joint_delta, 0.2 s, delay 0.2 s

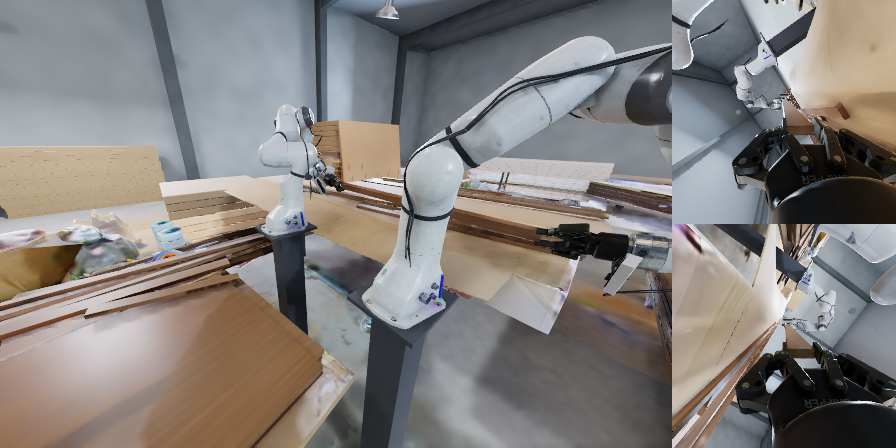R joints -60 49 13 -96 33 70 -96, 390 -521 461, -9 99 -12, -54 5 84, 49. L joints 58 47 -20 -101 -34 77 91, 425 445 466, -16 -98 -10, 54 0 -84, 49. Camera -492 -571 737, 61 71 -36, 76 -65 1

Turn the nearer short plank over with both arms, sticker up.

R515455531498403538349471 L491438471467592554648472
